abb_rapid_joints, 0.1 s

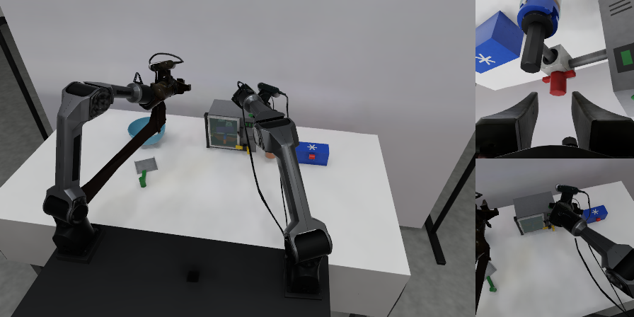R joints 21 141 -122 -41 60 72, 561 -163 173, 56 -38 -74, 52 85 -3, 33. L joints -17 120 -83 -43 -20 35, 598 193 269, 95 -4 -30, 2 100 -5, 33. Camera -498 -229 888, 75 13 -65, 18 -98 0
T_ROB_R: MoveAbsJ [21.1,141.1,-121.6,-41.3,59.9,71.5], vmax, fine, tool0;
T_ROB_R: g_MoveTo 33.2;
T_ROB_L: MoveAbsJ [-16.7,119.7,-83.2,-42.8,-20.2,35.5], vmax, fine, tool0;
T_ROB_L: g_MoveTo 33.2;

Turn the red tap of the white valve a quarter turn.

T_ROB_R: MoveAbsJ [21.2,140.8,-123.2,-43.2,60.1,74.2], vmax, fine, tool0;
T_ROB_R: g_MoveTo 34.0;
T_ROB_L: g_MoveTo 33.9;
